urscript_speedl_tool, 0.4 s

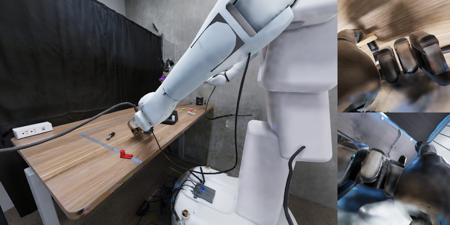R -32 -147 986, -9 -14 -99, 100 -5 -8, 28, tips -23 -142 244, -21 -180 244, -5 -143 145, 21 -137 143, 37 -147 131. L -114 281 629, 23 86 45, -88 -1 47, 7, tips -38 158 226, -39 176 224, -20 155 132, 0 156 130, 15 166 116. Camera 294, 0 26 97, 100 0 0

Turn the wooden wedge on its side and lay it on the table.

speedl(in_tool([0.000, 0.000, 0.000, 0.00, 0.00, 0.00]), a=5) # right
rq_move(175) # right
set_thumb([0.000, 0.000, 0.000]) # right
set_index([0.000, 0.000, 0.000]) # right
set_middle([0.000, 0.000, 0.000]) # right
set_ring([0.000, 0.000, 0.000]) # right
set_little([0.000, 0.000, 0.000]) # right
speedl(in_tool([0.006, 0.002, 0.005, -0.01, 0.01, -0.04]), a=5) # left
rq_move(255) # left
set_thumb([0.000, 0.000, 0.000]) # left
set_index([0.000, 0.000, 0.000]) # left
set_middle([0.000, 0.000, 0.000]) # left
set_ring([0.000, 0.000, 0.000]) # left
set_little([0.000, 0.000, 0.000]) # left
